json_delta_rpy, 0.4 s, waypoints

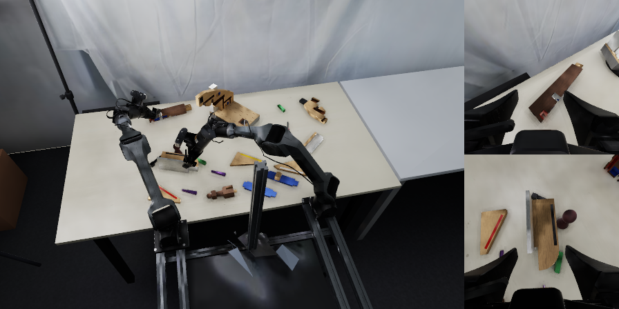R 301 189 85, 18 45 -87, 93 -37 -1, 88. L 645 338 72, 68 -49 -54, -59 -80 -2, 81. Camera -560 166 1146, 62 -12 -78, -18 -98 0

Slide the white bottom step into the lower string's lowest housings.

{"right": {"position": {"x": 7.6, "y": 4.2, "z": -6.1}, "rotation": {"roll": 0.0, "pitch": 0.2, "yaw": 0.5}}, "left": {"position": {"x": -4.0, "y": -6.1, "z": -10.1}, "rotation": {"roll": -0.7, "pitch": 1.1, "yaw": -1.0}}}
